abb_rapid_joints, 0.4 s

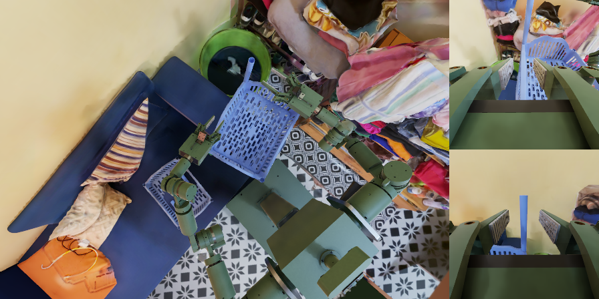R joints 143 -76 53 115 0 -73 -143, 625 -301 769, 98 21 -5, 21 -98 0, 57. L joints -160 -106 113 -54 -56 74 26, 641 -40 676, 23 -84 -50, -93 -34 14, 38. Camera 502 40 1640, 3 -3 -100, -66 -75 0
T_ROB_R: MoveAbsJ [143.3,-75.6,53.4,115.5,-0.1,-73.0,-143.0], vmax, fine, tool0;
T_ROB_R: g_MoveTo 56.7;
T_ROB_L: MoveAbsJ [-159.9,-106.4,112.9,-54.1,-55.6,73.8,26.2], vmax, fine, tool0;
T_ROB_L: g_MoveTo 37.6;

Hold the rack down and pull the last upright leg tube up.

T_ROB_R: MoveAbsJ [143.9,-76.0,53.3,113.6,0.0,-71.8,-143.0], vmax, fine, tool0;
T_ROB_R: g_MoveTo 54.8;
T_ROB_L: MoveAbsJ [-160.1,-107.4,112.4,-52.3,-55.0,72.8,27.2], vmax, fine, tool0;
T_ROB_L: g_MoveTo 38.8;
